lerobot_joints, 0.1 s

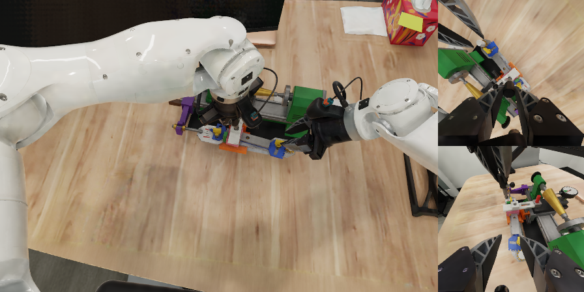R joints 12 -34 -34 -89 66 10 44, 456 -137 171, 11 68 -73, 97 -22 -6, 34. L joints -9 -68 11 -88 -4 19 -74, 469 3 219, 19 -6 -98, -66 73 -17, 20. Camera 81 -15 802, 47 6 -88, 13 -99 0
{"right_j1.pos": 11.6, "right_j2.pos": -34.3, "right_j3.pos": -34.1, "right_j4.pos": -88.6, "right_j5.pos": 65.9, "right_j6.pos": 10.0, "right_j7.pos": 44.2, "right_grip.pos": 43, "left_j1.pos": -9.0, "left_j2.pos": -68.4, "left_j3.pos": 11.4, "left_j4.pos": -88.0, "left_j5.pos": -3.9, "left_j6.pos": 18.6, "left_j7.pos": -73.8, "left_grip.pos": 25}

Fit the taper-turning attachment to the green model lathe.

{"right_j1.pos": 11.3, "right_j2.pos": -34.4, "right_j3.pos": -34.2, "right_j4.pos": -88.6, "right_j5.pos": 66.1, "right_j6.pos": 10.0, "right_j7.pos": 44.1, "right_grip.pos": 43, "left_j1.pos": -8.8, "left_j2.pos": -80.9, "left_j3.pos": 14.1, "left_j4.pos": -70.3, "left_j5.pos": -4.6, "left_j6.pos": 17.3, "left_j7.pos": -80.9, "left_grip.pos": 0}
